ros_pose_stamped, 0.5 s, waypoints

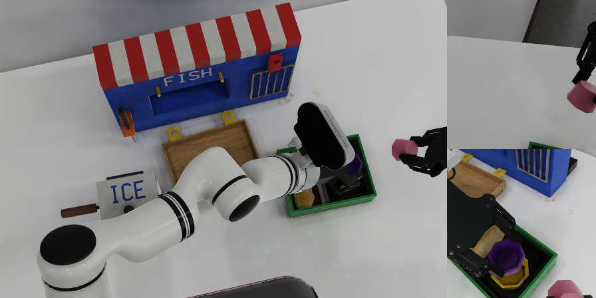R 346 -296 119, 37 43 -82, 69 -72 -6, 31. L 352 -190 92, 19 -67 -72, -97 -26 -1, 46. Camera 99 70 1032, 32 -6 -95, -19 -98 0
right_pose: {position: {x: 0.3456, y: -0.2962, z: 0.1186}, orientation: {x: -0.889, y: -0.348, z: -0.264, w: 0.139}}
right_gripper: {position: 0.0306}
left_pose: {position: {x: 0.3519, y: -0.1901, z: 0.0921}, orientation: {x: 0.735, y: -0.565, z: 0.299, w: 0.223}}
left_gripper: {position: 0.0462}

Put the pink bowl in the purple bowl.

right_pose: {position: {x: 0.3457, y: -0.2963, z: 0.1191}, orientation: {x: -0.888, y: -0.349, z: -0.265, w: 0.139}}
right_gripper: {position: 0.0198}
left_pose: {position: {x: 0.3495, y: -0.1934, z: 0.0873}, orientation: {x: 0.740, y: -0.568, z: 0.285, w: 0.220}}
left_gripper: {position: 0.0342}
